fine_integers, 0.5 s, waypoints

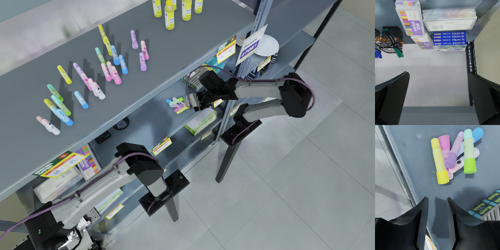R 226 -129 55, 50 47 -72, 86 -24 44, 26. L 112 506 231, 48 1 -87, 0 100 2, 87. Camera -228 296 967, 37 -31 -87, -64 -77 0
22610,-12854,5488,-21663,-19219,-11580,2636,11168,50573,23111,85,26361,215,8700

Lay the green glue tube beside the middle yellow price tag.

24913,-11645,8088,-21463,-19386,-12712,2580,11169,50571,23114,84,26360,215,8700
